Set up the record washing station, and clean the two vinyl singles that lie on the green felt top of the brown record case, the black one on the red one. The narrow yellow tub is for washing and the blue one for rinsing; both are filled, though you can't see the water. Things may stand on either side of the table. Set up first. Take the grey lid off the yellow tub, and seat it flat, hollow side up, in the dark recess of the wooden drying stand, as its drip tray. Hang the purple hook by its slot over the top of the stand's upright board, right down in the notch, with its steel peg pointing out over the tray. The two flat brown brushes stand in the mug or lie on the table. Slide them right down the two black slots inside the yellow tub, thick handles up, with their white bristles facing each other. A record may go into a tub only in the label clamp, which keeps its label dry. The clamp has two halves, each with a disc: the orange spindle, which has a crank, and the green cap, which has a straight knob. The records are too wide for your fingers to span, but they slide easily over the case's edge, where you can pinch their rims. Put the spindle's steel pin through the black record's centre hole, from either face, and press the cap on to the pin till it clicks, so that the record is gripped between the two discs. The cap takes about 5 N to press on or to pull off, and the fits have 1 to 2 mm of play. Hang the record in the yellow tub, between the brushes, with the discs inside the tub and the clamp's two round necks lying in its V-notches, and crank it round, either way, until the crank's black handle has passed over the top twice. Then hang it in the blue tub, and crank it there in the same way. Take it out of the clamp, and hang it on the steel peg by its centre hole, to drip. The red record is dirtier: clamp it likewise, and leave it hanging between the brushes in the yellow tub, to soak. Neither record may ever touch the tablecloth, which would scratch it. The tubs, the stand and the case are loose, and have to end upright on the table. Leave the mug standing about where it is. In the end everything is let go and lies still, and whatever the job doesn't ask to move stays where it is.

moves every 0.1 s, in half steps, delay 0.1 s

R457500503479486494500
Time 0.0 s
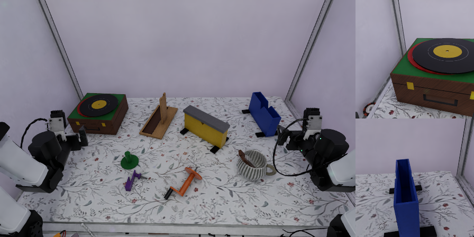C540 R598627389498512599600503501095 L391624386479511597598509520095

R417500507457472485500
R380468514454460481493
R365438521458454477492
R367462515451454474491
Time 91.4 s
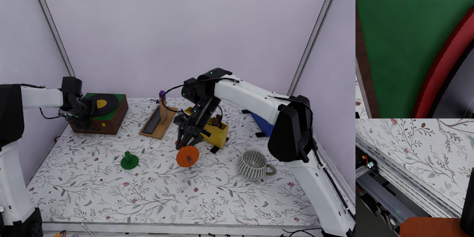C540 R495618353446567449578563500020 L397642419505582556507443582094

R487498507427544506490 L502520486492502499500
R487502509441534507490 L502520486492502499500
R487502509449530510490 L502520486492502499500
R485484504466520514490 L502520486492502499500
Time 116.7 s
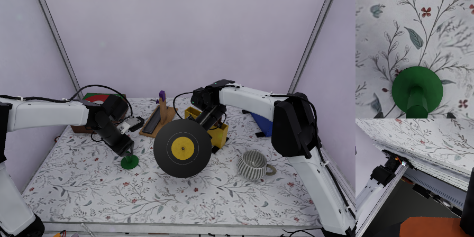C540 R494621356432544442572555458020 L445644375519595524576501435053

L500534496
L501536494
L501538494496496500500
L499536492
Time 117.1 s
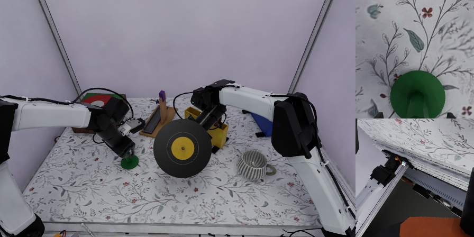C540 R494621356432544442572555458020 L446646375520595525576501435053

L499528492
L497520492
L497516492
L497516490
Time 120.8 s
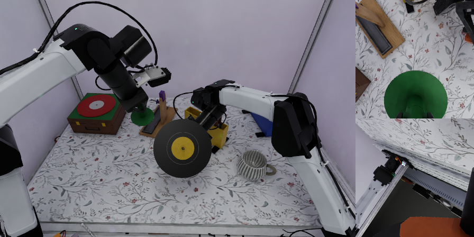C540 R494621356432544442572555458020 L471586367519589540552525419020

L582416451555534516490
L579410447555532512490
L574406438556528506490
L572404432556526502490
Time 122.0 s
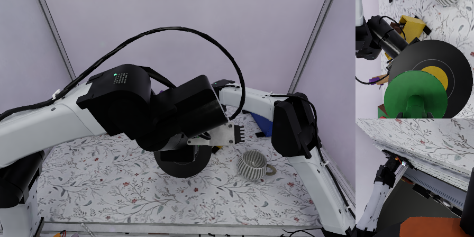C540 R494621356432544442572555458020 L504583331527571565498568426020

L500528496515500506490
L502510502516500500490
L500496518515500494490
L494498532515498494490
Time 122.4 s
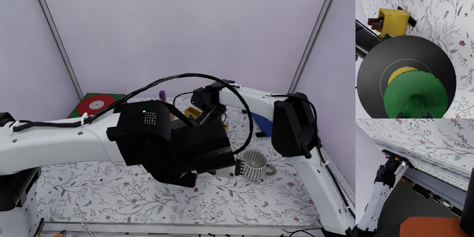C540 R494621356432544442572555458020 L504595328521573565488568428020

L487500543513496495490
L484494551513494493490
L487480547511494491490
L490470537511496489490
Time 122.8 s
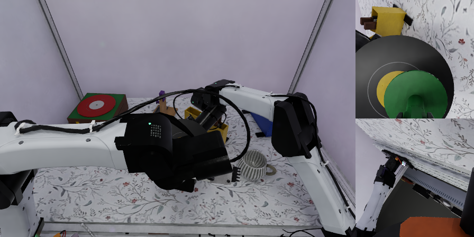C540 R494621356432544442572555458020 L503601331519573566485568429020

L495460524511498489490
L494460517511498489490
L492462515509498491490
L490464517509496493490
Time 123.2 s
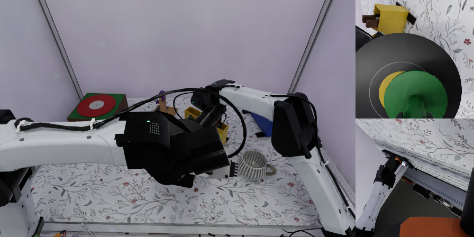C540 R494621356432544442572555458020 L503601333520572567487569429020

L490466515509496495490
L492476513508496497490
L497486508
L502494504
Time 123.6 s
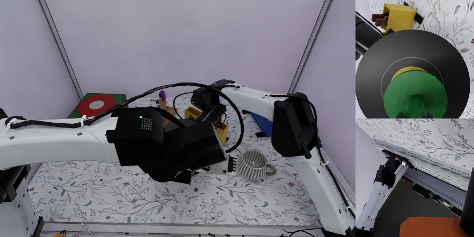C540 R494621356432544442572555458020 L502598334521569569489572431020

hold
hold
hold
hold
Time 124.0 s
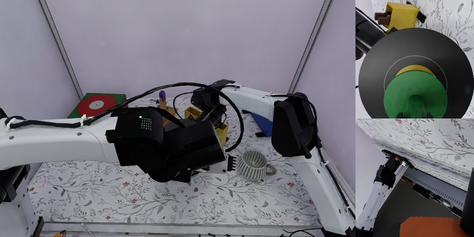C540 R494621356432544442572555458020 L502597334521568570489573432020

hold
hold
L500506500
L500508500
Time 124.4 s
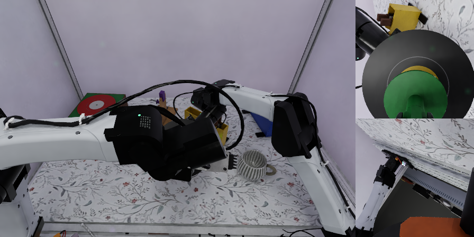C540 R494621356432544442572555458020 L502596334521568570490573432020

L500508498
L498512504
L497516508
L497522512498498502490
L496526514
L497526508
L498526502
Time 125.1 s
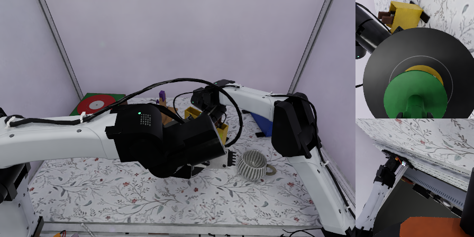C540 R494621356432544442572555458020 L502596336520568571492573432020

L500522500
L500522502
L498522504
L497524506
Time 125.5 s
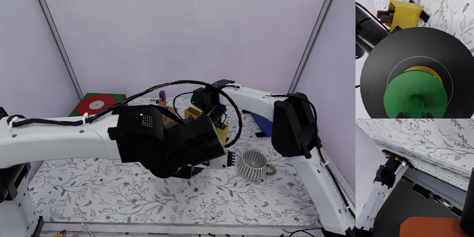C540 R494621356432544442572555458020 L502597337520568571492573432020

L497522508
L497520512
L497518510
L497516508
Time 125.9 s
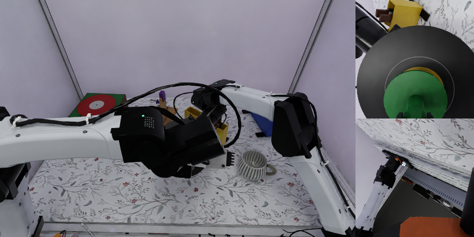C540 R494621357431545442572555457020 L502599338520568571491573433020

L496514504
R498500496 L496512504
R498500496 L494510501
R498500496 L494510503
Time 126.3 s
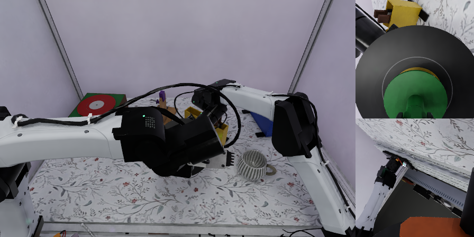C540 R495621357431545443572555457020 L502600339520568571490573432020

R498500496 L496506502
R498500496 L496502496
R498500496 L496502496
R498500496 L496500496
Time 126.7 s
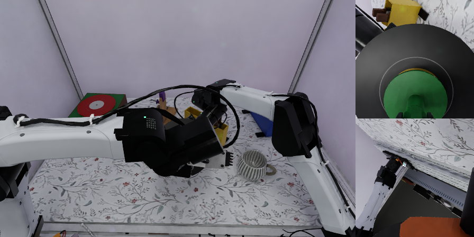C540 R495621357431545443572555457020 L502601340519568571490573432020

L496500496
L496500496
hold
hold
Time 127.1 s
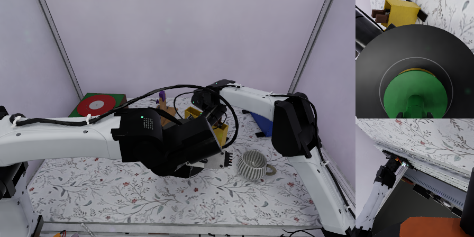C540 R494621357432545442572555457020 L501601339521569570491572432020

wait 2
L499506508
L498512514
R496476483493498505490 L489526523499496506490
R492454465485496510490 L478538532499494512490
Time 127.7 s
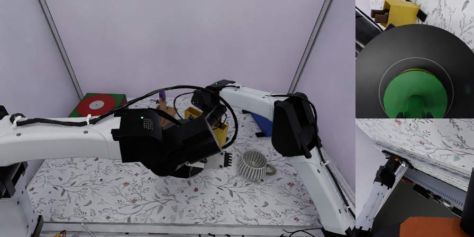C540 R494621357432545442572555457020 L501602340521569570490572432020

R489436452481494512490 L470546535500492520490
R486420442476494515490 L459556540499490526490
R490422447478494514490 L462550534501490524490
R492424449478494514490 L464550534501490524490
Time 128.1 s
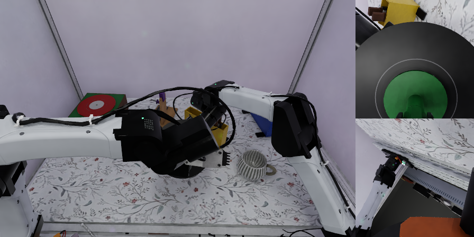C540 R494621356432544442572555457020 L501604341520569569491572431020

R492424451480494514490 L464546534501490524490
R489428452483494512490 L464546534501490524490
R494442465487496511490 L473536525500492520490
R495452473491498509490 L480528518500494516490
R498462482493498507490 L485522512500496514490
R500468486495498506490 L489516509501496510490
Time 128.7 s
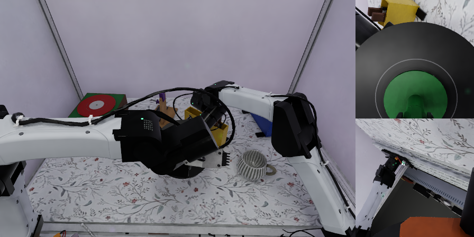C540 R494621356432544442572555457020 L501604341521569569491572431020

R499470490497498506490 L491514507501498510490
R501476492498500504490 L493510505501498508490
R500480496 L496506502501498506490
R502484500500500502490 L498502500502500504490
R502490502 L502498496
R503494506502502500490 L505494494502500500490
R503496506 L505492494
R503496506 L504492498
R503496506 L504492498
R503496506 L504492498
R503496506 L504492498
R503496506 L504492498
R503496506 L504492498
R503496506 L504494498
R503500506 L504496498
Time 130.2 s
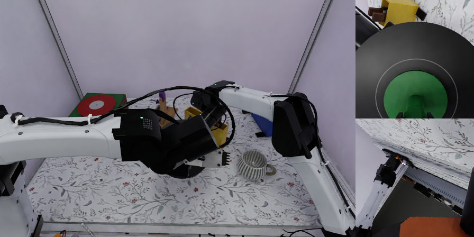C540 R494621356431543441571555457020 L501603341521569569491572431020

R504504504 L504500498
R502506504 L504504498
R502506502 L504504500
R502508502 L502504500
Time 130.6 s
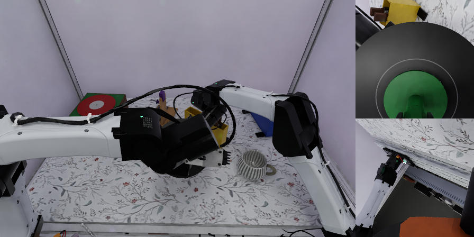C540 R494620356431543442571555456020 L501602341520569570491572431020

R502506502 L502504500
R502506502 L502504500
R502506502 L502504500
R500506502
R500506502
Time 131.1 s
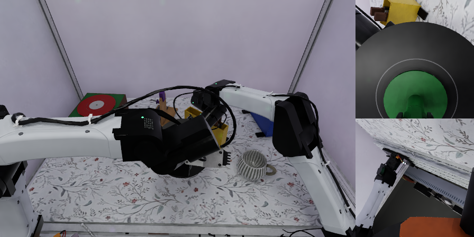C540 R494620356431543442571555457020 L501602341520569570491572432020

R500504502
hold
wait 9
L500502504500500500536
L497504508500498500536
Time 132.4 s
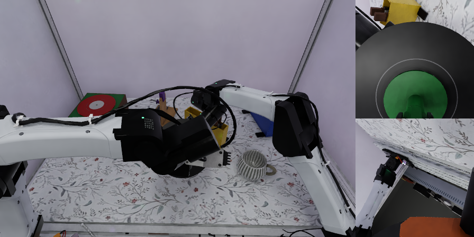C540 R494620356432544442572555457020 L501602341520569570491572432021

L491506507500498502533
R496496498 L481510506499496506500
R496494498496500504490 L476490483499498508500
R496494498496500504490 L470472460499500508500
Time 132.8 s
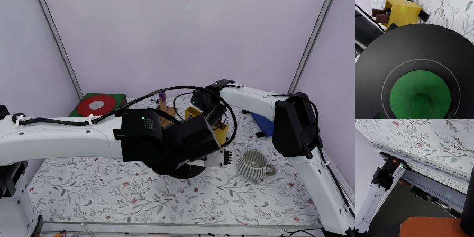C540 R495622356433547443573555459020 L502602341521568570492573432055

R496494498496500504490 L465442452497500508500
R496494498496500504490 L465414454498502504500
R494494497496500504490 L457378491498498496500
R496494498 L445368522499494494500
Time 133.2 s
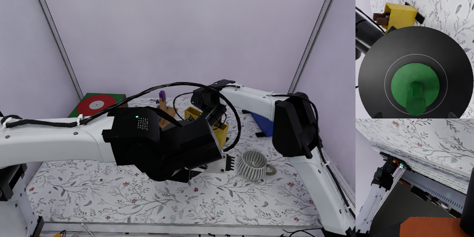C540 R494622356433547443573555459020 L501595334523569569490572431055

R500494496500498504490 L433362537499492492505
R505496493502496504490 L427358540499494490505
R530460483519488508490 L421376539499498494505
R553422474537480512490 L422392533496504498500
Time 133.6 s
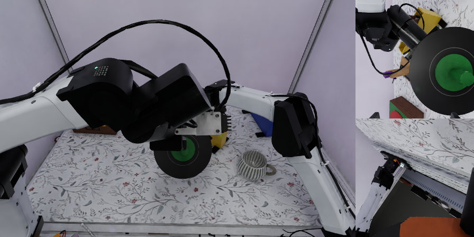C540 R494621356432546442572556460020 L497572338528564571503574432060

R572388470556474519490 L422432547493506505505
R584360469572470522490 L422462564493506511500
R579370481586464524490 L424512588489506525508
R567402492592460521490 L420532600487506529506
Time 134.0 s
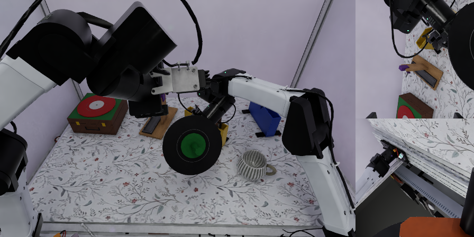C540 R501609354433550446568571481020 L487560348529563572509573433065

R547450507597454515490 L416538601487508527509
R536486518599450511490 L416544597485510524505
R533496530602446508490 L415540591488512519508
R530492538606444510490 L416530587490514513505
